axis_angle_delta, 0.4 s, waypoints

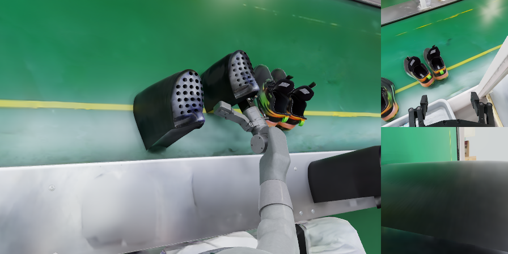R 603 -544 39, 95 9 -29, 29 -4 96, 70. L 261 434 356, 77 -28 -57, -37 -93 -4, 70. Camera 157 203 926, 26 -51 -82, -16 -86 49

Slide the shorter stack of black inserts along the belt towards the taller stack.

right position: -0.1 2.3 -0.1; rotation: -0.01 0.02 1.00 1.5
